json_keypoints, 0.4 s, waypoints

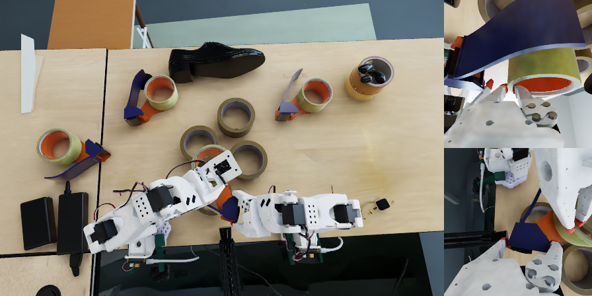R 11 -21 152, -1 52 -85, 100 0 -1, 53. L 87 9 165, 26 -61 -75, 90 43 -3, 6. Camera 6 14 696, 26 -3 -96, -5 -100 2
{"right": {"points": [11.9, -83.1, 254.9, -25.3, -20.8, 152.5, 47.8, -20.8, 152.1]}, "left": {"points": [55.9, 81.6, 255.0, 98.8, 14.5, 164.3, 75.1, 3.3, 165.2]}}

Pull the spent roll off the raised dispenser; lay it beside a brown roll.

{"right": {"points": [11.5, -86.9, 243.4, -5.1, -24.8, 140.9, 26.9, -25.2, 140.4]}, "left": {"points": [58.0, 78.5, 266.8, 98.0, 10.6, 175.7, 79.8, 2.3, 176.1]}}
